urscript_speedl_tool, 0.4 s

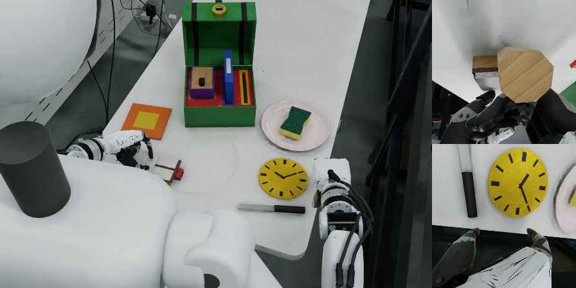R 232 889 601, -1 95 30, 10 -30 95, 76, tips 10 84 190, 10 183 201, -6 116 148, -24 121 145, -43 126 152. L -170 903 682, 70 71 -12, 25 -9 96, 23, tips 37 106 188, 39 161 196, 43 120 148, 60 122 142, 74 130 132. Camera 938, 0 77 63, 100 0 0

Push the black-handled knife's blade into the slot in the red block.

speedl(in_tool([0.071, -0.071, -0.012, 0.40, 0.59, 0.18]), a=5) # right
rq_move(39) # right
set_thumb([0.000, 0.000, 0.000]) # right
set_index([0.000, 0.000, 0.000]) # right
set_middle([0.000, 0.000, 0.000]) # right
set_ring([0.000, 0.000, 0.000]) # right
set_little([0.000, 0.000, 0.000]) # right
speedl(in_tool([0.000, 0.000, 0.000, 0.00, 0.00, 0.00]), a=5) # left
rq_move(197) # left
set_thumb([0.000, 0.000, 0.000]) # left
set_index([0.000, 0.000, 0.000]) # left
set_middle([0.000, 0.000, 0.000]) # left
set_ring([0.000, 0.000, 0.000]) # left
set_little([0.000, 0.000, 0.000]) # left
